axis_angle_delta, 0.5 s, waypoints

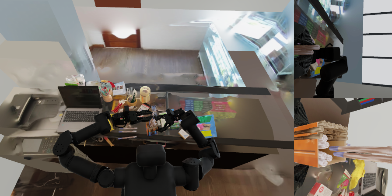R 386 -56 85, -18 83 -52, 98 20 -2, 72. L 398 -33 260, 21 -97 -14, -98 -21 2, 21. Camera -115 34 1206, 57 -3 -82, -3 -100 2

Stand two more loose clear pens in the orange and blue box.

right position: 0.0 0.0 0.0; gripper: 6.4
left position: -0.1 0.0 -3.9; rotation: 0.32 0.90 0.30 0.2; gripper: 1.5
